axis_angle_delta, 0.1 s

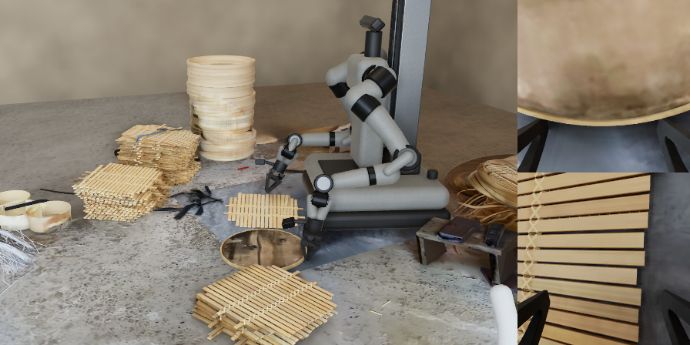R 399 -191 40, 49 26 -83, -2 -95 -30, 90. L 294 326 14, 15 -6 -99, -22 -98 2, 90. Base. Camera 561 1963 908, -5 -94 -34, -100 6 0

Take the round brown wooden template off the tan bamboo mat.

right gripper: 8.9
left position: 1.2 -0.3 0.0; gripper: 8.9
base: 0.0 0.0 0.0
